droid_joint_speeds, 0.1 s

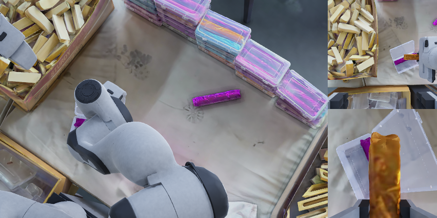R joints 46 48 14 -102 -19 147 28, 330 318 144, 0 -1 -100, 100 -4 0, 30. L joints 13 -25 30 -141 13 119 80, 299 529 481, 1 0 -100, -2 -100 0, 78. Camera 168 -11 1355, 23 15 -96, 54 -84 0

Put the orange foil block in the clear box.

[0.11, 0.30, 0.04, 0.19, -0.20, 0.08, -0.44, 0.67, 0.00, 0.00, 0.00, 0.00, 0.00, 0.00, 0.00, 0.00]
